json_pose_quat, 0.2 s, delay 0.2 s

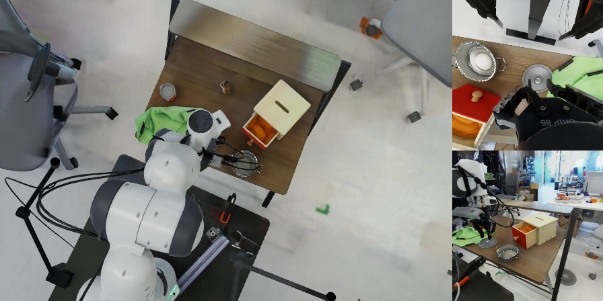R 504 66 47, -1 0 -100, -26 97 0, 45. Camera 350 -88 1388, 11 5 -99, 44 -90 0
{"arm": {"position": [0.504, 0.066, 0.047], "rotation": [0.005, 0.131, -0.991, 0.000], "gripper": 0.045}}

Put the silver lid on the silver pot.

{"arm": {"position": [0.508, 0.067, 0.024], "rotation": [0.001, 0.131, -0.991, -0.001], "gripper": 0.038}}
